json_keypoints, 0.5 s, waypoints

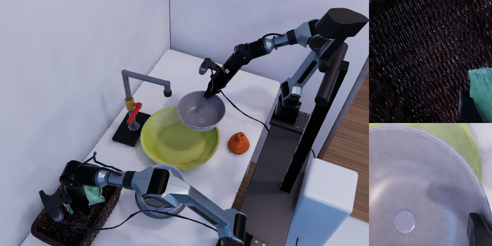R 286 -161 165, 42 30 -86, 9 -95 -28, 6. L 506 423 92, 20 4 -98, 89 -42 16, 29. Camera -46 754 1186, 27 -57 -78, -90 -43 0
{"right": {"points": [235.6, -196.3, 267.6, 284.8, -148.6, 168.3, 287.1, -172.9, 161.0]}, "left": {"points": [482.9, 418.5, 210.0, 528.4, 412.6, 96.4, 484.3, 433.2, 88.4]}}

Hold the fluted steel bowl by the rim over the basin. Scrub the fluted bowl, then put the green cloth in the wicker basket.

{"right": {"points": [236.1, -196.0, 267.7, 285.4, -151.0, 167.5, 287.2, -170.1, 161.8]}, "left": {"points": [489.9, 419.3, 171.5, 513.6, 418.0, 53.4, 495.5, 426.1, 51.4]}}
